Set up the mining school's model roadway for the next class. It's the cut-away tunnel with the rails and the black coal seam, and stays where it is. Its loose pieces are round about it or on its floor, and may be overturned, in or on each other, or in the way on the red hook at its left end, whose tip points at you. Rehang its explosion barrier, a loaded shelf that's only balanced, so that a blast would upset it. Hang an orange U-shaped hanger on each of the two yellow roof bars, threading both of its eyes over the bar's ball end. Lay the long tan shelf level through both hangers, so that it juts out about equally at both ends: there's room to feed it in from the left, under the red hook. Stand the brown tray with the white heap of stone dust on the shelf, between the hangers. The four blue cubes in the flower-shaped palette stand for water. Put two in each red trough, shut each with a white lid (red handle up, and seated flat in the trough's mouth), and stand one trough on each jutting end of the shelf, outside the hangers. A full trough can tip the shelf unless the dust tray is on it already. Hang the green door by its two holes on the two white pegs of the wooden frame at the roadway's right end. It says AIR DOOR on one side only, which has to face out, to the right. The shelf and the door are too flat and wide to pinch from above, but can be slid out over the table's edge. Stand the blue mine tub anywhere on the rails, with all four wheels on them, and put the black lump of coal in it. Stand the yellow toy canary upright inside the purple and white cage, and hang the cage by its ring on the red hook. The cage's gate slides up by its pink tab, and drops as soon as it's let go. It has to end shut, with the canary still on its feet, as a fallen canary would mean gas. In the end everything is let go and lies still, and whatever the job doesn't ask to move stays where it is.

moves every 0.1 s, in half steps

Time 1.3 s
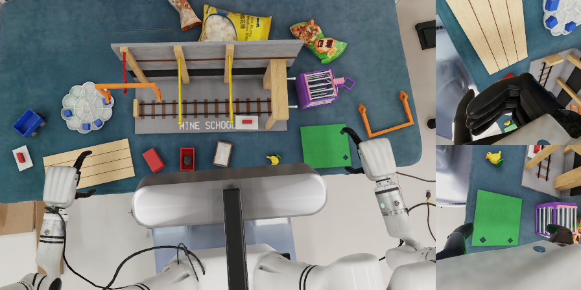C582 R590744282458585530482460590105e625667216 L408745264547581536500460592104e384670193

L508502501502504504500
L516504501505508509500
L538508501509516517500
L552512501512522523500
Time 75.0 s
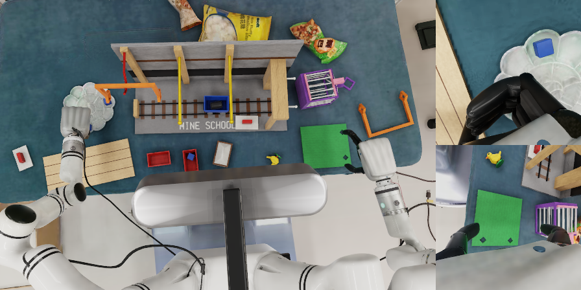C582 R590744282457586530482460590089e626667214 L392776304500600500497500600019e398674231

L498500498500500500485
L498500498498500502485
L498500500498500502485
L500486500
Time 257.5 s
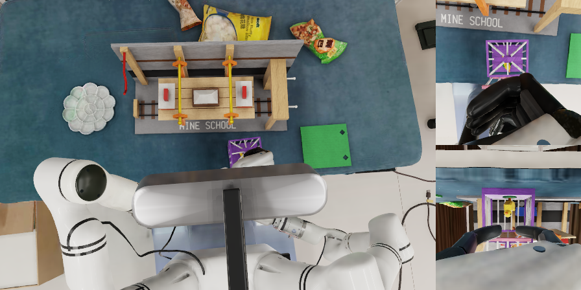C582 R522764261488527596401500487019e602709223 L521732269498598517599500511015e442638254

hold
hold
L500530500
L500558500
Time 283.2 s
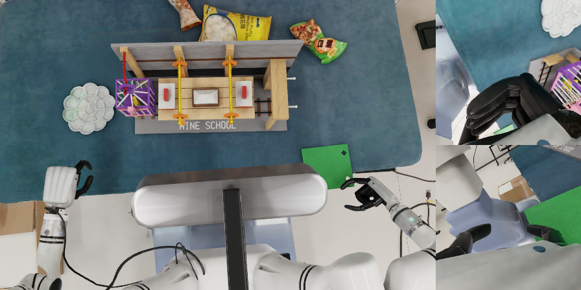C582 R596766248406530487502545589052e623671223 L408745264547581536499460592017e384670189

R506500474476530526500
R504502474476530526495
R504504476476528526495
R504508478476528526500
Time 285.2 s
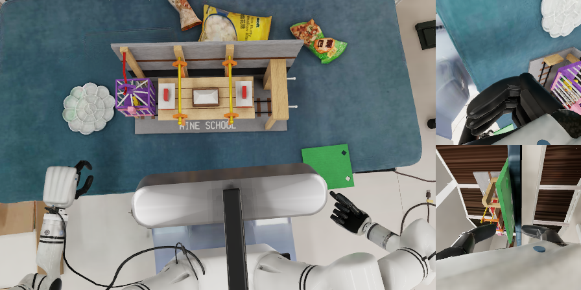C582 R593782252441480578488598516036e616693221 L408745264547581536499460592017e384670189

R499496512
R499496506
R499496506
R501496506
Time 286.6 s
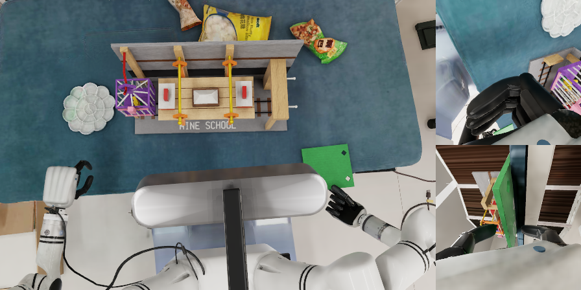C582 R589780258441479578487598517036e615690228 L408745264547581536499460592017e384670189

R491498515
R497498506
R500500500500500500466
R500500500500500500466
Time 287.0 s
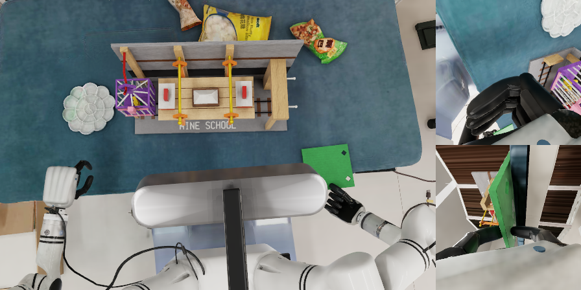C582 R588780260441479578487598517005e615689229 L408745264547581536499460592017e384670189

hold
hold
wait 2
R500488496
R501474492
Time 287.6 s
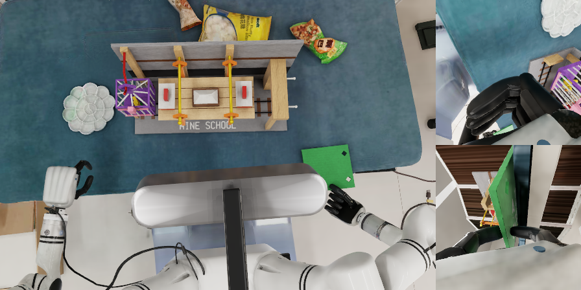C582 R588778259442479579487598517004e616687229 L408745264547581536499460592017e384670189

R503458490
R503450488
R503468492
R502490498
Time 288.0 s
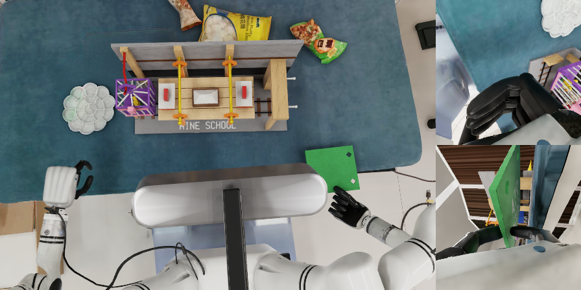C582 R589771257442479579487598517004e618681230 L408745264547581536499460592017e384670189

hold
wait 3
R498498500504500496500
R498498500511502493500
R498496500517504486500
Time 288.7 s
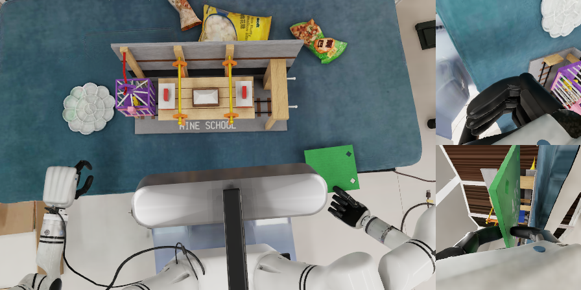C582 R588771257440477577491597523004e619681229 L408745264547581536499460592017e384670189

R494496497522504480500
R494492501524508478500
R496490504524508476500
R493488507522508476500
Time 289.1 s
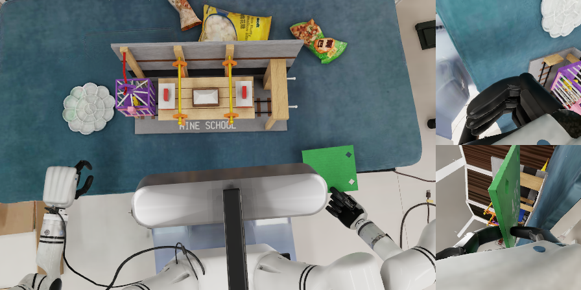C582 R585769257437474573508592540005e621681223 L408745264547581536499460592017e384670189

R493486509522508476500
R491484513522510476500
R489484515520510476500
R486480521520512474500
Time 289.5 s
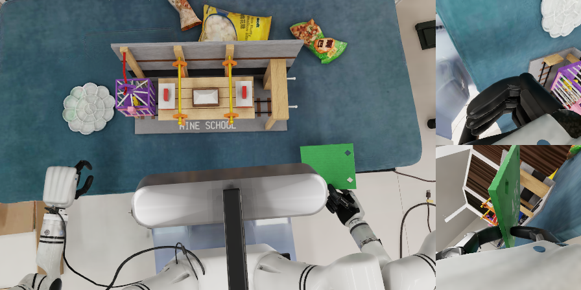C582 R582765260435474571527580553005e621684217 L408745264547581536499460592017e384670189

R486480525519512472500
R485480531516514473500
R487480537515514471500
R486480545513514469500
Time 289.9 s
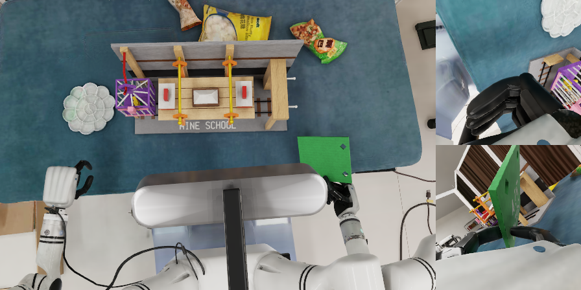C582 R579761267435480573547565560005e619688214 L408745264547581536499460592017e384670189

R487480551511514469500
R490482563509514469500
R489482575505514466500
R491484596501514464500
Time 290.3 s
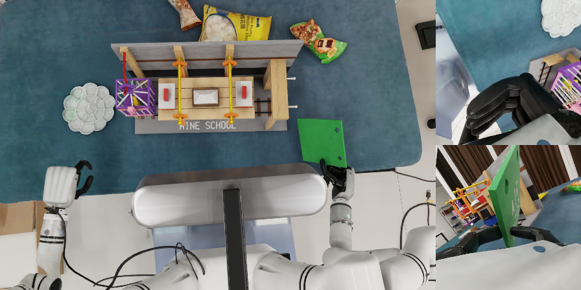C582 R576758281438493578567547558005e615695219 L408745264547581536499460592017e384670189

R494486610497514464500
R492490614493514465500
R486494609489516467500
R474500592483518468500
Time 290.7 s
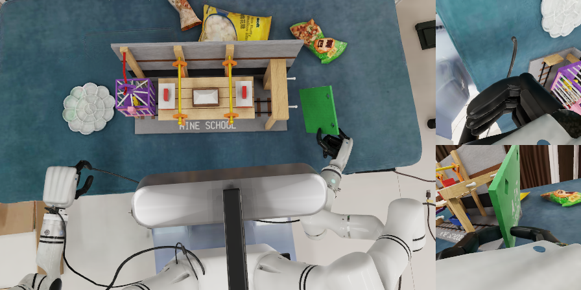C582 R575756303447515584583529548005e604701233 L408745264547581536499460592017e384670189

R463504577480518472500
R455504548478518476500
R453502528478520478500
R445498503478520478500
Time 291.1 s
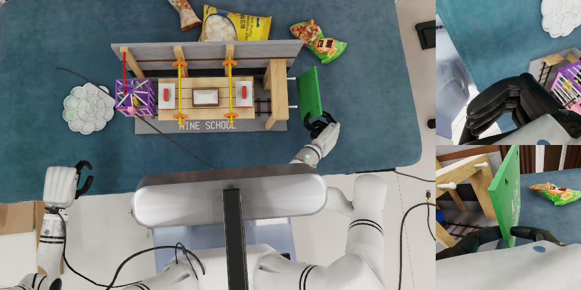C582 R567756313464536586593517532005e584705246 L408745264547581536499460592017e384670189

R439492488478520478500
R451494484483514484500e409492534
R465494485489508491500e439484527
R485498491491504493500
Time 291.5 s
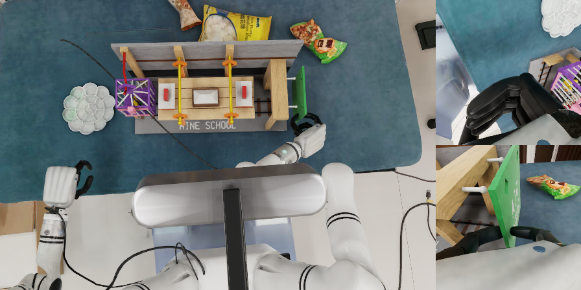C582 R559755311477546585597510521005e568705252 L408745264547581536499460592017e384670189

R490502495
R498504496
R498504496
R496504496
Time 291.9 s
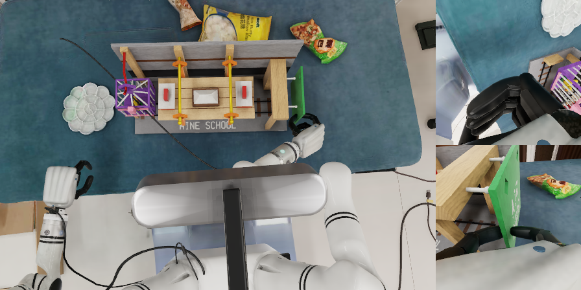C582 R558755310477548585597509521005e566704253 L408745264547581536499460592017e384670189

R498504498
hold
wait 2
R494502499502498502500
R488502499
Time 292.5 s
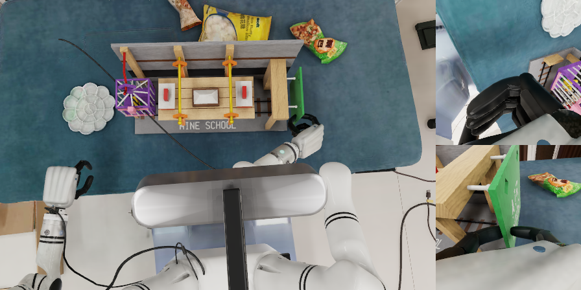C582 R558755310477548585597510521005e566704253 L408745264547581536499460592017e384670189

R488502497502498504500
R486498501
R486498501e485484515
R486498501e482480518
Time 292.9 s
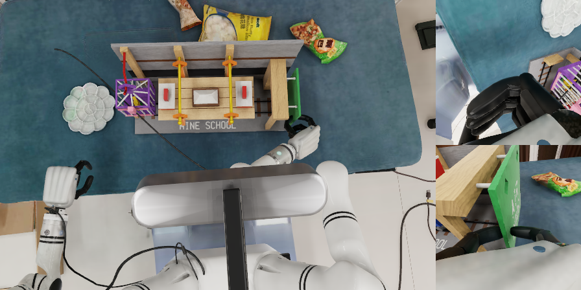C582 R555755310475547585597512521005e564704254 L408745264547581536499460592017e384670189

R488498501
R488498503
R488500501
R486500501
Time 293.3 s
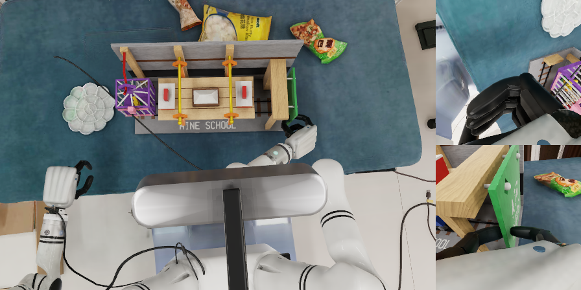C582 R553755310475547585597511522005e561702255 L408745264547581536499460592017e384670189

R486500501e478480516
R486498501e478476518
R494498501
hold
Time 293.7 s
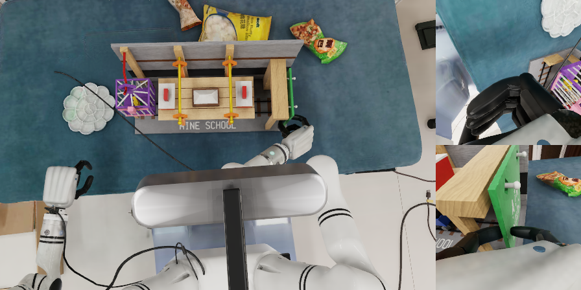C582 R550755309475547584597512522005e559700257 L408745264547581536499460592017e384670189

hold
hold
R500502502
R502506502
R500504500
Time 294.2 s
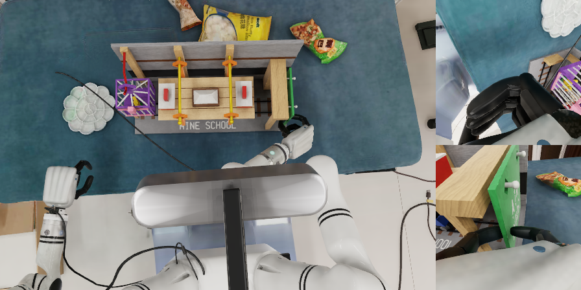C582 R551756310475547585597512522005e559700257 L408745264547581536499460592018e384670189

Re493492505
Re493492505
hold
R500500500500500500522
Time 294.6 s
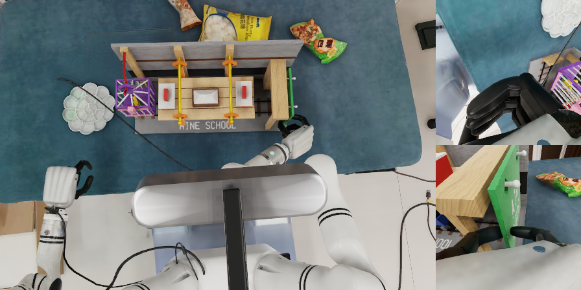C582 R550756310475547585597512522005e558699257 L408745264547581536499460592018e384670189

R500502500500502500522
R500502498500502500511
hold
hold
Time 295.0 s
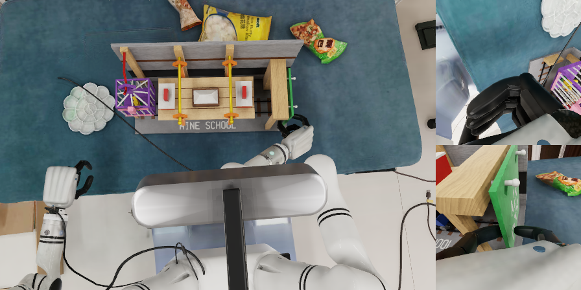C582 R551756310476547585597512521016e558699257 L408745264547581536499460592018e384670189

hold
hold
R503494492
R506488482
R513480467
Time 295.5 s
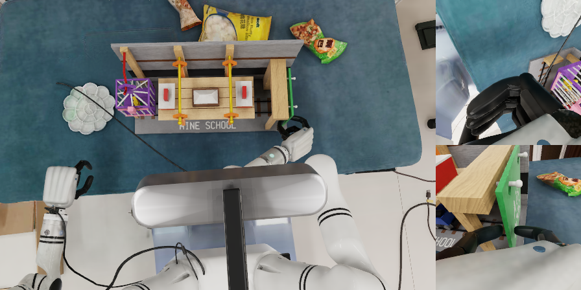C582 R551754307475546585597512521016e558698258 L408745264547581536499460592018e384670189

R520476456e493446533
R515480463
R510486475496496496500
R505492488
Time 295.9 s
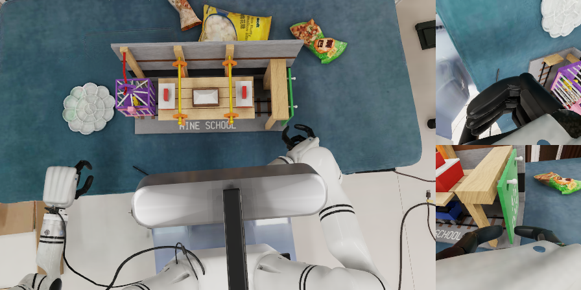C582 R553751300475547585597512522016e557691262 L408745264547581536499460592018e384670189

R502496498
hold
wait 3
R514500497
R527500492
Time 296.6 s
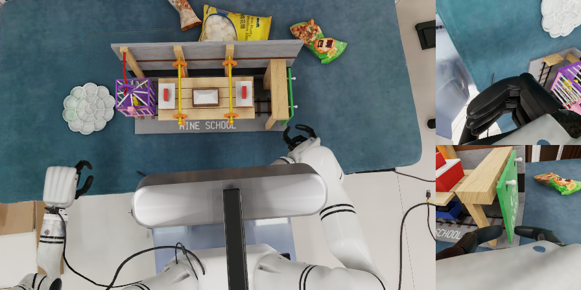C582 R554751300474547585597512522016e559690263 L408745264547581536499460592018e384670189

R562502484
R586502478e559478511
R597500477e563472510
R597502475
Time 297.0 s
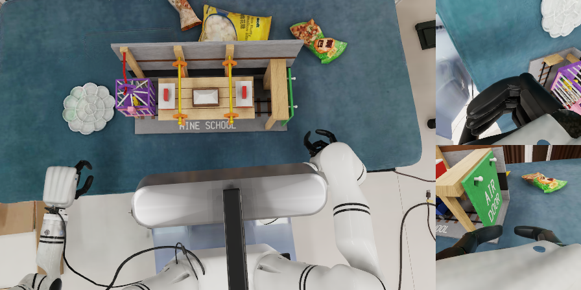C582 R571750296475546585597512522016e569687264 L408745264547581536499460592018e384670189

R572504480
R545504488
R519502494e501482506
R508502497e491484509
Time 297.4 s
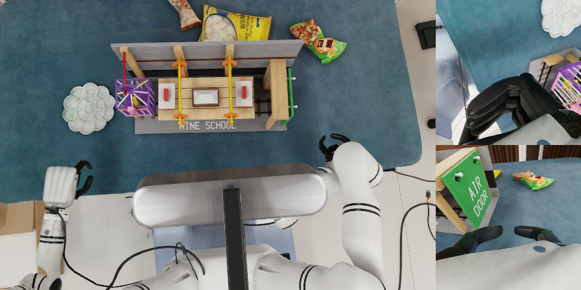C582 R579751294475546585597512522016e575685264 L408745264547581536499460592018e384670189

hold
hold
hold
hold
R500500500500500500540 L500500500500500500540
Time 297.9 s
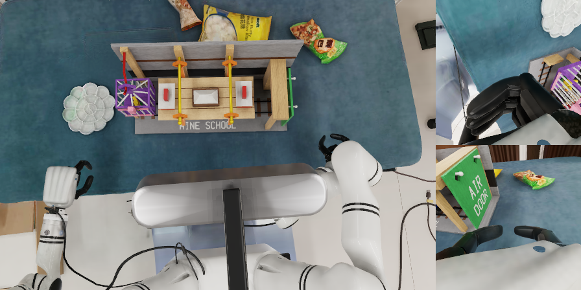C582 R579751293475547585597512522025e574684265 L408745264547581536499460592027e384670189

R500500500500500500540 L500500500500500500540
R500500500500500500540 L500500500500500500540
R500500500500500500526 L500500500500500500526
R500500500500500500513 L500500500500500500513
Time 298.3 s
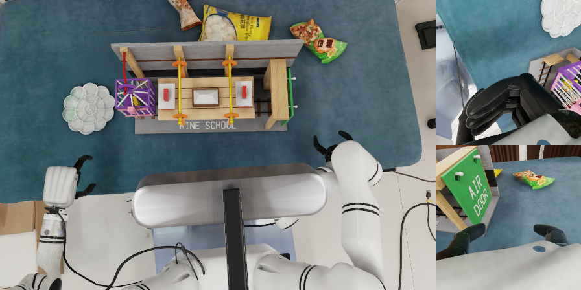C582 R579751293475547585597512522072e574684265 L408745264547581536499460592072e384670189

R500500500500500500505 L500500500500500500505
hold
hold
hold
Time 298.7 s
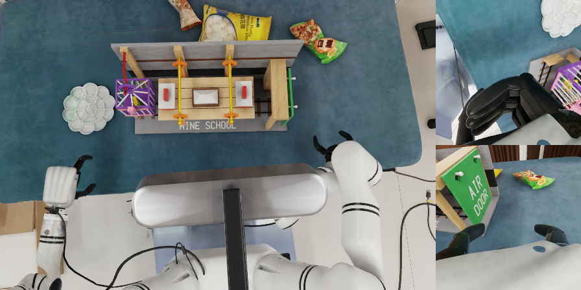C582 R579751293475547585597512522073e574684265 L408745264547581536499460592074e384670189

hold
hold
hold
hold
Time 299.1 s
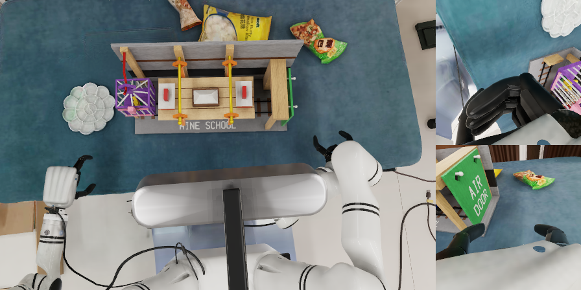C582 R579751293475547585597512522073e574684265 L408745264547581536499460592074e384670189

hold
hold
hold
hold
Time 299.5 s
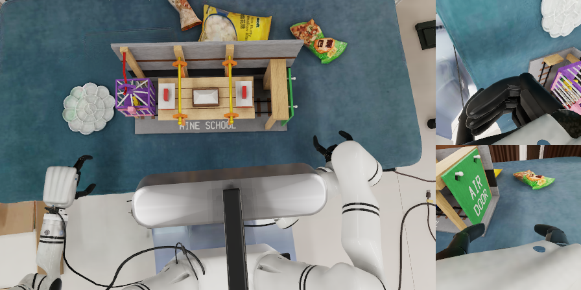C582 R579751293475547585597512522073e574684265 L408745264547581536499460592074e384670189

done
